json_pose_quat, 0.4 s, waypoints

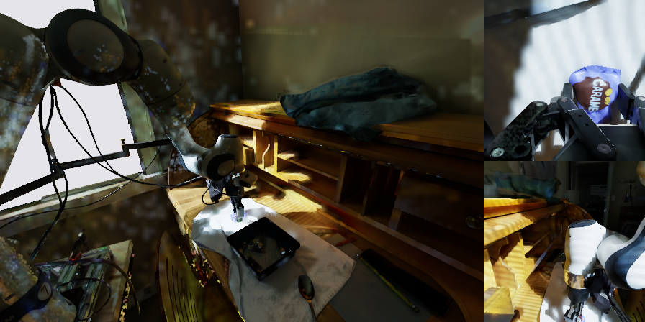R 538 234 13, 2 0 -100, 7 100 0, 43. Camera 361 -382 532, 30 87 -39, 94 -35 -6
{"arm": {"position": [0.538, 0.234, 0.013], "rotation": [0.008, 0.033, 0.999, -0.001], "gripper": 0.043}}

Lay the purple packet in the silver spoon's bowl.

{"arm": {"position": [0.532, 0.226, 0.051], "rotation": [-0.001, -0.025, 1.000, -0.002], "gripper": 0.003}}
